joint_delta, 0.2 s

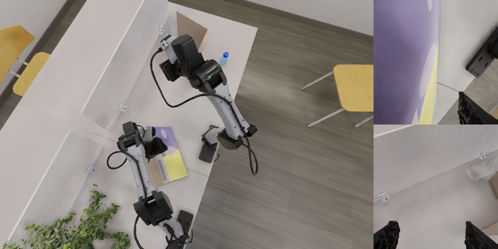R joints -30 74 111 -75 -1 -2, 264 -373 416, 69 -36 -63, -47 -88 0, 59. L joints -45 121 110 -86 28 6, 209 -95 135, -42 -25 -87, -66 -57 48, 43. Camera 47 9 1059, 10 -27 -96, -94 -35 0

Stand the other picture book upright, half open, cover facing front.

R500500500500500500499 L464472512467456439498
